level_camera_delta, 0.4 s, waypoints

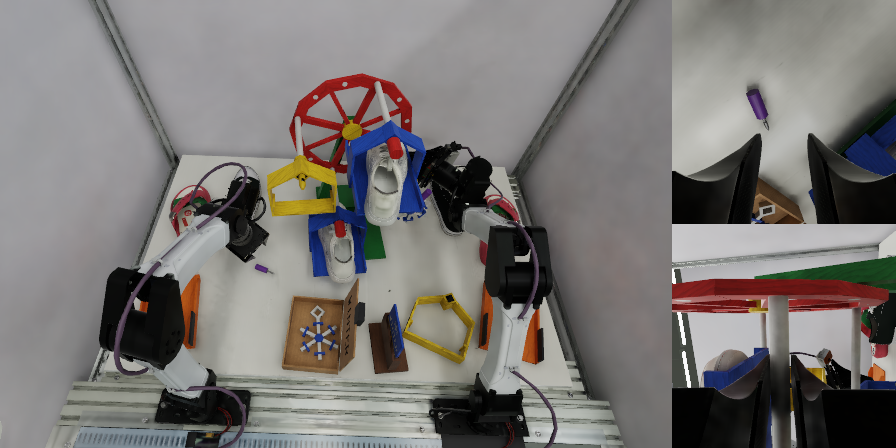R 187 677 675, -77 -12 63, -18 98 -3, 14. L -185 832 494, -9 91 40, 60 -27 75, 35. Camera 931, 2 82 57, 100 -3 0

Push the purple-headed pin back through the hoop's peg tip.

R498503498500498500486 L493521489468484490500
